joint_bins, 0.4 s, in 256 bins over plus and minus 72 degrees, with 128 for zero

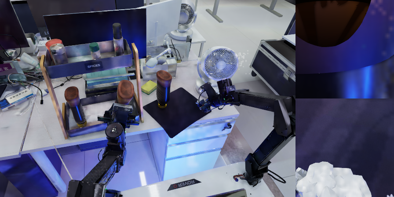R joints 3 84 51 -13 -15 -13, 389 -230 101, 62 30 -72, 42 -91 -2, 44. L joints -21 58 19 48 -10 20, 333 207 239, 97 -19 11, -15 -94 -30, 56. Camera -286 236 867, 71 -17 -69, -24 -97 0

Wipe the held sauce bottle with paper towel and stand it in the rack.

125 144 131 137 129 127 0 132 130 127 127 122 113 46
